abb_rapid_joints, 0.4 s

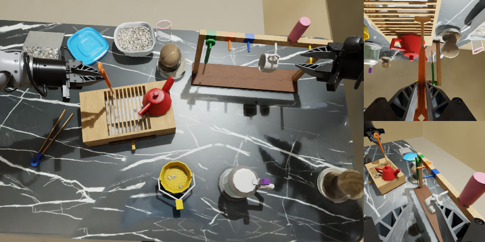R joints 13 -19 -26 -72 68 6 60, 509 -301 292, 40 71 -58, 87 -50 0, 31. L joints 1 -32 30 -68 102 18 63, 482 193 217, 17 -89 -42, 98 19 -2, 10. Camera 164 3 854, 30 -3 -95, 3 -100 4
T_ROB_R: MoveAbsJ [12.9,-19.0,-26.3,-71.9,68.5,6.2,59.7], vmax, fine, tool0;
T_ROB_R: g_MoveTo 31.5;
T_ROB_L: MoveAbsJ [0.5,-31.7,30.4,-67.9,102.2,18.3,62.8], vmax, fine, tool0;
T_ROB_L: g_MoveTo 10.2;

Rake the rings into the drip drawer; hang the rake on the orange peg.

T_ROB_R: g_MoveTo 32.1;
T_ROB_L: MoveAbsJ [1.7,-30.9,30.8,-68.8,103.0,20.1,60.6], vmax, fine, tool0;
T_ROB_L: g_MoveTo 0.0;
